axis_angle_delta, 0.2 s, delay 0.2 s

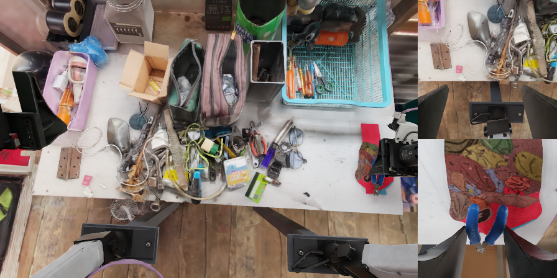R 237 -481 42, -4 5 -100, -8 -100 -4, 44. L 270 341 377, 49 0 -87, -1 -100 -1, 87. Camera 197 41 706, 18 2 -98, 5 -100 -2

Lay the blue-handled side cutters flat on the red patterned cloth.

right position: 0.5 -0.4 -1.8; rotation: -0.16 -0.05 -0.99 13.4; gripper: 0.0
left position: 0.0 0.0 0.0
